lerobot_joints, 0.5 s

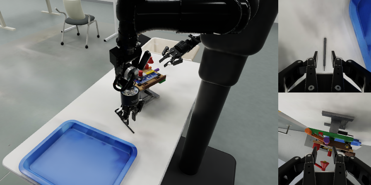R joints 24 -39 10 79 32 23 -6, 311 -106 152, 41 81 -42, -91 33 -24, 39. L joints -81 24 51 -84 48 -16 8, 271 299 62, 1 -1 -100, 36 93 0, 35. Camera -76 807 677, 41 -69 -60, -86 -52 1
{"right_j1.pos": 24.1, "right_j2.pos": -38.9, "right_j3.pos": 9.6, "right_j4.pos": 79.0, "right_j5.pos": 32.0, "right_j6.pos": 22.8, "right_j7.pos": -5.7, "right_grip.pos": 44, "left_j1.pos": -80.9, "left_j2.pos": 24.0, "left_j3.pos": 51.4, "left_j4.pos": -84.3, "left_j5.pos": 48.2, "left_j6.pos": -16.1, "left_j7.pos": 8.0, "left_grip.pos": 40}

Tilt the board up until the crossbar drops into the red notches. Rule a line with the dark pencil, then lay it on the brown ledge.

{"right_j1.pos": 27.2, "right_j2.pos": -37.6, "right_j3.pos": 8.7, "right_j4.pos": 78.1, "right_j5.pos": 30.9, "right_j6.pos": 18.9, "right_j7.pos": -8.3, "right_grip.pos": 44, "left_j1.pos": -78.2, "left_j2.pos": 22.7, "left_j3.pos": 51.6, "left_j4.pos": -81.7, "left_j5.pos": 48.9, "left_j6.pos": -15.3, "left_j7.pos": 7.1, "left_grip.pos": 39}
